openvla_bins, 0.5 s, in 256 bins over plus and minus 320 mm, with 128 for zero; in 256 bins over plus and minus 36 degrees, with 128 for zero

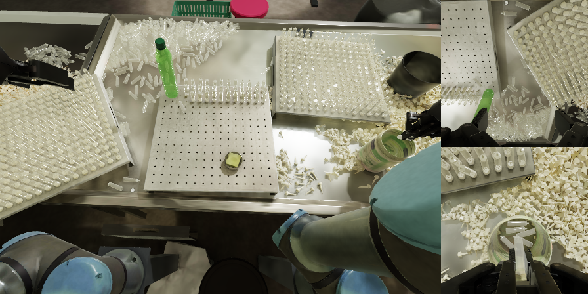R 573 -34 638, 0 43 90, 95 29 -14, 14. L -349 -129 432, 3 -5 100, -100 -3 3, 87. Camera 747, 1 -43 -90

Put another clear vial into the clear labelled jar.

128 139 151 128 128 128 0 128 128 128 128 128 128 255
